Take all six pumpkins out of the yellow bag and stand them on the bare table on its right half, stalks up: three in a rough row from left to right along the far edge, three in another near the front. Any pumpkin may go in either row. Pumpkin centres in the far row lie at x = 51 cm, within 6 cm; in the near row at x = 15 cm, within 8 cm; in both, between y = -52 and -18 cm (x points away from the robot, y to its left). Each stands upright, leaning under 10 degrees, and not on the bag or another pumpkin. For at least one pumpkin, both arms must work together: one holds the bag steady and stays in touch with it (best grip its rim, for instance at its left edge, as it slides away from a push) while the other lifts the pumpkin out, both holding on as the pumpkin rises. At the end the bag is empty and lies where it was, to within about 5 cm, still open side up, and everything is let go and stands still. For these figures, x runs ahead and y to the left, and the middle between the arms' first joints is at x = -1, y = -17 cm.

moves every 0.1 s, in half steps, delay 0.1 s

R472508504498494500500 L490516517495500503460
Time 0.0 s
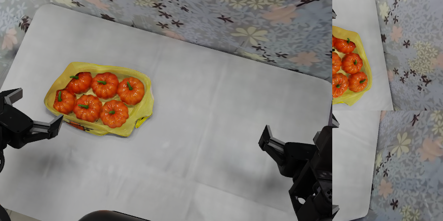C575 R571657286508559580599502488107e554649170 L431657300539559571586505448107e404626181

R445514509498488499500 L482532535489502505460
R407524514496478499500 L471548558483502508460
R383530517493472497500 L462558573480502511460e423526619
R369534521493470497500e535504527 L458562584480504511462e426516630
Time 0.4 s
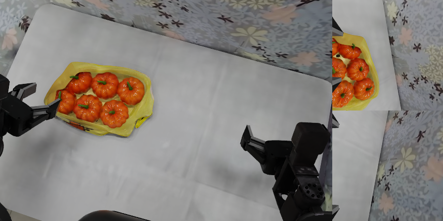C575 R555661288499562579600501501107e556649172 L426666309536569563585503447055e395630195

R367532521496470499500e534506539 L456566584478504511474
R373534520493470497500 L461566579478504511489
R369532519493470497500 L464560574480504511500
R367530521496470499500 L472548556483502508500
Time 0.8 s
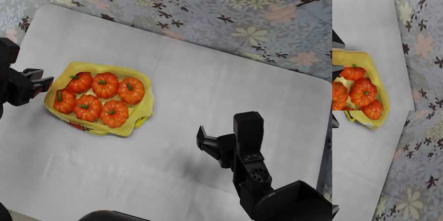C575 R528668292484565574598500521107e559651181 L417680325532581550583502444029e385631218

R367530521496470499500 L479534540487502505500
R369530521495470497500 L491518521494500501500
R369530521493470497500e490506589 L497506507
R376530521493472497500e489502591
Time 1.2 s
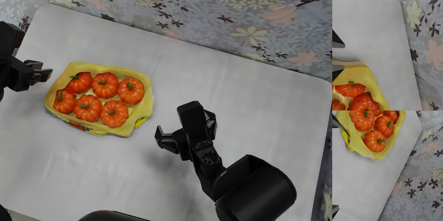C575 R501675295469569566591501541107e557653195 L414684330530584546583501444029e383630228

R387526525497474497500
R410518517498480499500
R435514511498486499500
R471506507500494498500
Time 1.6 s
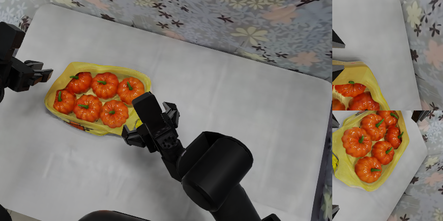C575 R483680299462571559584500554107e554653207 L414684330530584546583501444029e383630228

R490502502e510496516
Re512498509
R503502503
hold
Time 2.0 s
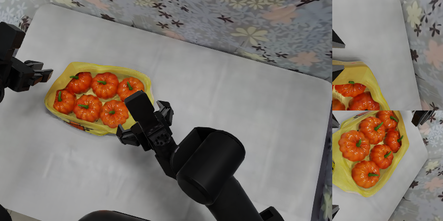C575 R482680299462571559584500554107e554652210 L414684330530584546583501444029e383630228

hold
hold
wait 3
R475510506507500504500 L506528501
R449522512515500511500 L513556503500502500500
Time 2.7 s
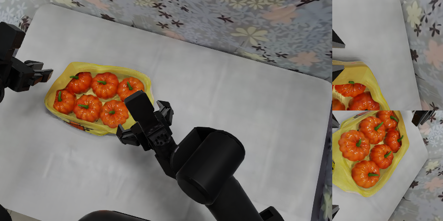C575 R480679301461568561584500554107e554652210 L415686331530583547583501444029e383631228

R426544509520498514500 L512566499
R413554512524498515500 L506558501
R423550504517496512500e489500507 L502550500
R441538502512498509500e489498515 L500548498
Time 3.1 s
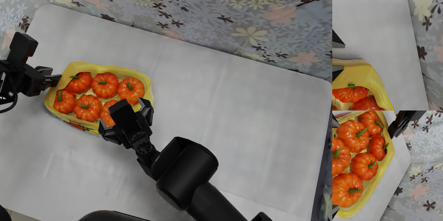C575 R464687303453553570584501555107e553653209 L417698331531584546582501443029e385633228

R473518506509500502500 L500528498498500500471
R491510498 L500510498498500500471
L499498502500500502483
hold
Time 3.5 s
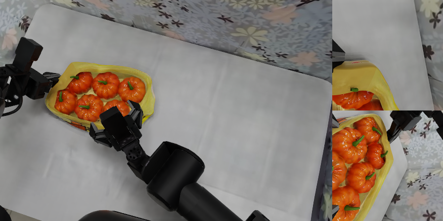C575 R460690304453550572584500555107e552652210 L417701330531584545583501444002e386634228

hold
hold
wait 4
R502518510
R503538520
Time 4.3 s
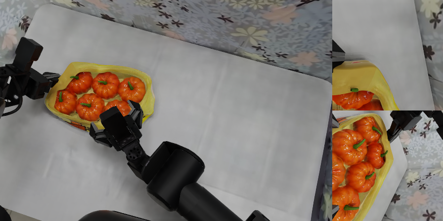C575 R461690305453550573584500555107e552652210 L417701330530584545583501444002e386634228

R501548514
R499544504
R498544499e503496514
R498544499e504496518
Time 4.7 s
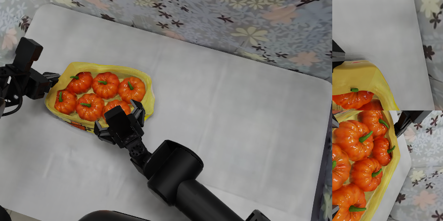C575 R461699307453550573584500554107e551652212 L417701330530584545583501444002e386634228

R500526500500498500460
R500510498498500500460
R498500499500500500460
R500500500500500500470
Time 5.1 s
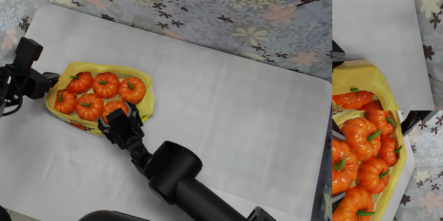C575 R461703307453550572584500555078e551652214 L416701330530584545583501444002e386634228

R498500500500500500473
R498500500500500500473
R500500500500500500473
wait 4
R502468500
R504436499
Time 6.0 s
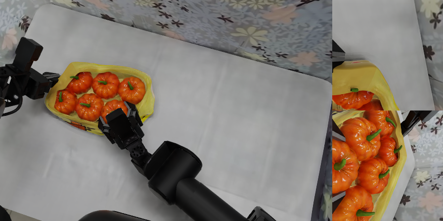C575 R461702306453551572584500555077e552652214 L416701330530584545583501444002e386634228

R507392504
R514372505
R556394511503514503490
R598426514502528501490
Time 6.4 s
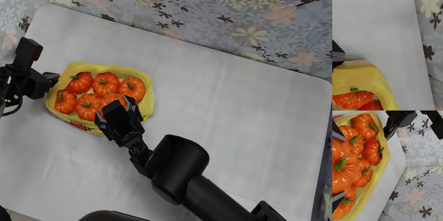C575 R466680307455550574586500552077e557651212 L416701330530584545583501444002e386634228

R627474509500536500490e547500456
R631488508500536502490e548498450
R637502507500538500490
R635500507500538502490
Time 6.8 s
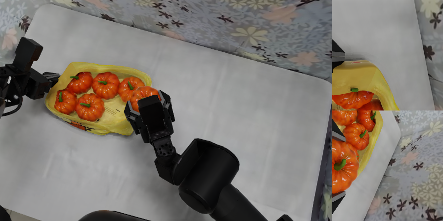C575 R493676309477550583596500527077e565651204 L416701330530584545583501444002e386634228

R635502505498538500490
R638502509500538500490
R636498509500538500490
R637502507500538500490
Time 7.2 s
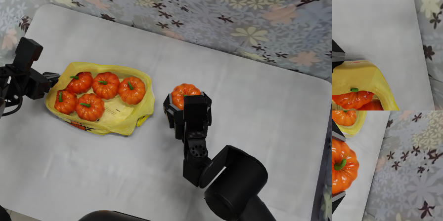C575 R521677311500551586600500500077e569650195 L416701330530584545583501444002e386634228

R635500507500538500490
R639502504500538500490e493500469
R637500507500538500490e488502476
R637502507500540502490
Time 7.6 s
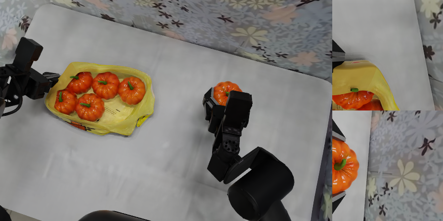C575 R548677312523550583597500474077e570650190 L416701330530584545583501444002e386634228

R640500508500540500490
R639502506500538500490
R633516508500538500490
R629532507500538500490
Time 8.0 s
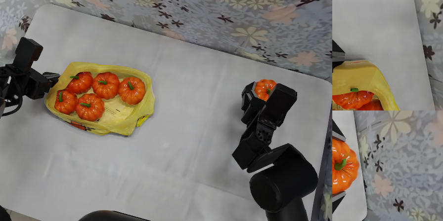C575 R576678314545550574586500448077e569650189 L416701330530584545583501444002e386634228

R581576504500522500490
R544612502500508500490
R514612497
R507588494
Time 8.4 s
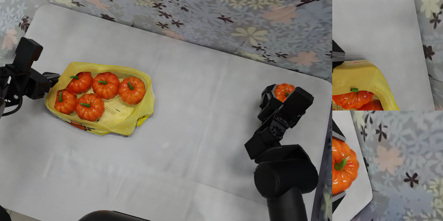C575 R588696314552550569580500440077e567651192 L416701330530584545583501444002e386634228

R502550500
R500534498
R499512502500500500519e510498508
R498506500500500500519e514496505
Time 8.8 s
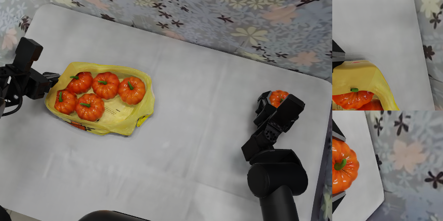C575 R588703314552550569580501440079e566651193 L416701330530584545583501444002e386634228

R500502500500498500516
R500500500500500500505
hold
hold
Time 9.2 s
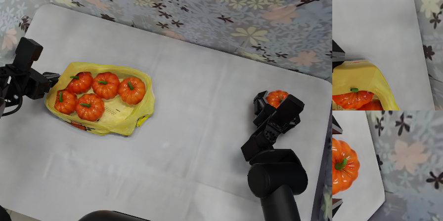C575 R588703314552550569580500440095e567651193 L416701330530584545583501444002e386634228

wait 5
R500470500
R500440500
R488404503502498500509
R474390502500496500509
R436418509498472499506
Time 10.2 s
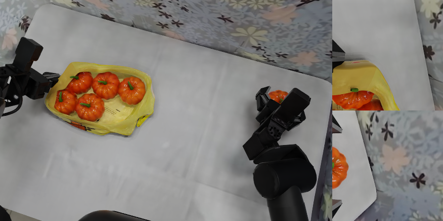C575 R585687314551552569581500441102e571650192 L416701330530584545583501444002e386634228

R406454512495450497500
R384486507491442496500
R375496509491444498500
R368502508491444498500
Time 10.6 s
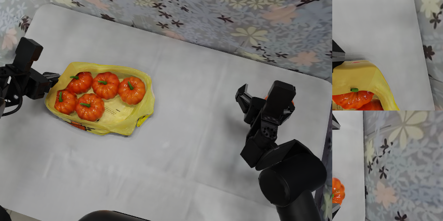C575 R563682317523555580597496475104e578647193 L416701330530584545583501444002e386634228

R368500508491444498500
R369500510491444496500e509496547
R369498510493444497500e502496559
R367498511494444499500
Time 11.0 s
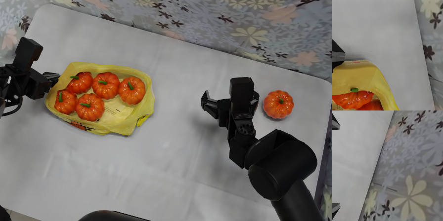C575 R535683318490560579598495516104e581645203 L416701330530584545583501444002e386634228

R373502509491444496500
R373500511491444496500
R372500514493444497500
R373502511493444496500
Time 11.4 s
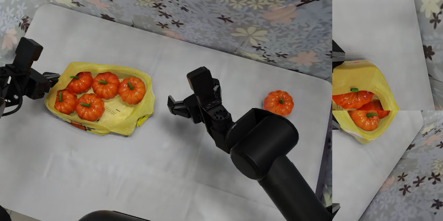C575 R507684320460565565583496555104e579642219 L416701330530584545583501444002e386634228

R373506509491444496500
R378514512493446496500e451468598
R386524513493450496500e441466590
R409528507493462497500
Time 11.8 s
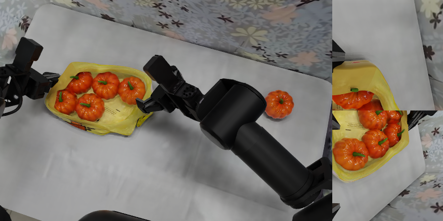C575 R481687321440570540555500583104e572636237 L416701330530584545583501444002e386634228

R438524508497472497500
R472518504497486497500
R492506502
hold
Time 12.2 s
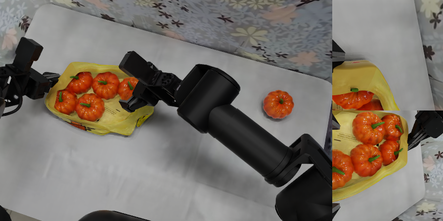C575 R473690322437571531545500589104e565633246 L416701330530584545583501444002e386634228

hold
hold
R493522504500490500500
R485542506500480500500
R491552506500488498500
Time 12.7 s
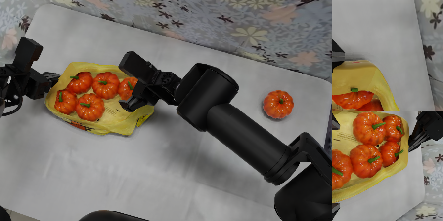C575 R471694322434571527538500593104e563632246 L416701330530584545583501444002e386634228

R499548504
R500546500
R499546496
R499528496500500500460
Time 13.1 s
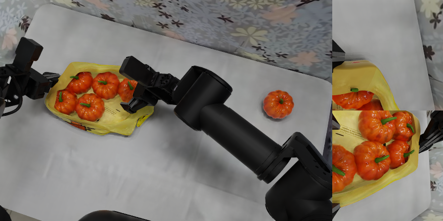C575 R471703323435571526537500593104e560633247 L416701330530584545583501444002e386634228

R501510496500500500460
R500500500500500500460
R502502500500500500473
R502502500500500500474
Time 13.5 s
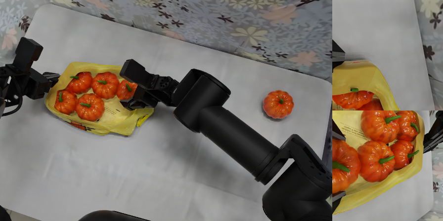C575 R470704323434571526537500593076e559633247 L416701330530584545583501444002e386634228

R502502500500500500474
R502502500498500500474
hold
hold
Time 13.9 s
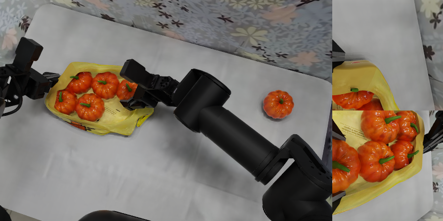C575 R470704323434571526537500593076e559633247 L416701330530584545583501444002e386634228

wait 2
R503470497
R507438494
R520412487504510501490
R533408474504520501490
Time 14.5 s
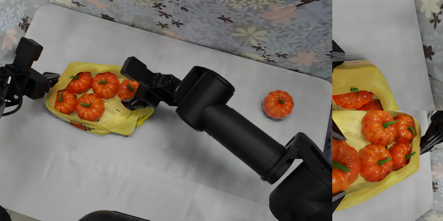C575 R474695321436572528540500591076e564634244 L416701330530584545583501444002e386634228

R544438459503536503490
R545460456503552503490
R554484442499558504490
R555488438499556506490
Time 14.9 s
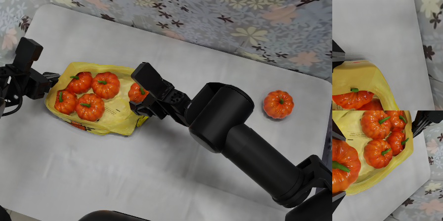C575 R485686313450571549569498572076e570641229 L416701330530584545583501444002e386634228

R563496438499558504490 L500500500500500500527
R563496436499558504490 L500500500500500500527
R561498436499558504490 L500470500500500500520
R561498436499560504490 L500440500500500500506
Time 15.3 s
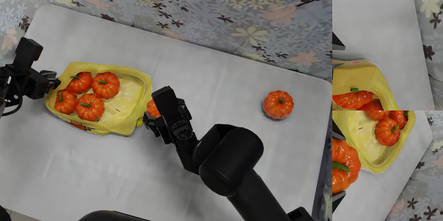C575 R500686301475571566593498537076e564650204 L417699330530584545583501444026e386633228

R563498436499560506490 L531428499503512497540
R563498436499558504490e467498393 L560434494505522495540
R565500437499560502490e472490406 L595470486504534493540
R566500439499558504490 L616502485506542492538
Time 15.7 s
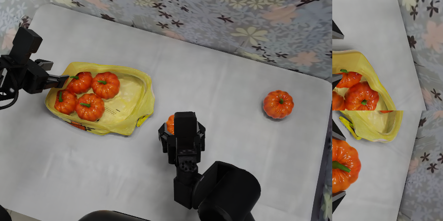C575 R515686289505571571600499494076e556651182 L428687330539581543574500433069e383631231

R577500426499554504490 L625518481506544492527
R589500417500550502490 L615518483504540493514
R600500411500548500490 L589516485503530495500
R602502408498548500490e512454413 L564512491503522497500
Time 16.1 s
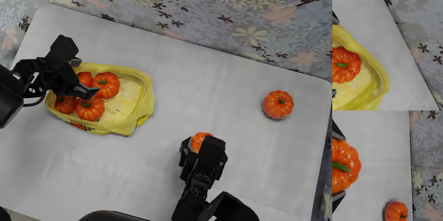C575 R532686274530571564591500458076e553646163 L451689327554577534552501415096e383630236

R602500410498548500490e510450420 L532508495501512498500
R602500410500546500490 L510504498
R602502410500550500490 L498504500
R602508410498552500490
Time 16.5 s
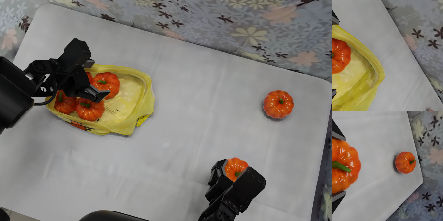C575 R553687256550571550570500429076e553636149 L455690326556576531548501412096e384631238

R583536427500538500490
R566566441500524500490
R539576464498512499490
R519568483
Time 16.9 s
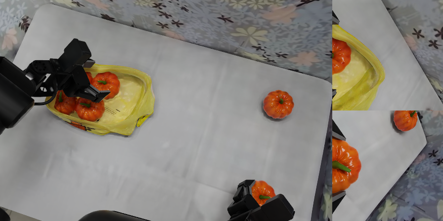C575 R567698244559571539555500417076e551631143 L455690326556577531548501412096e384631238

R506544499e518512514
R504526501e526510512
R501508506502498500520
R501502504500500502520
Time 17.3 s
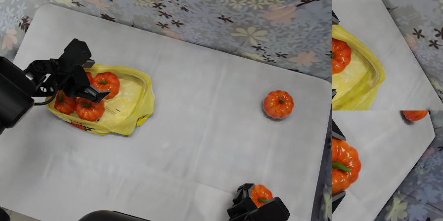C575 R567704243559571539555500416078e552633144 L455691326556577531548501412096e384631238

R500500502500500502517
R503496503502500500505
R503496503
R501496504
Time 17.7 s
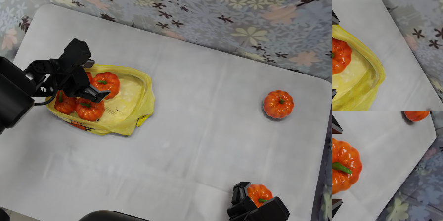C575 R567705243559571539555500417095e553632144 L455691326556577531548501412096e384631239

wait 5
R500472500 L505518505
R500444500 L513536511
R503414512 L510544508
R506398523 L505542503
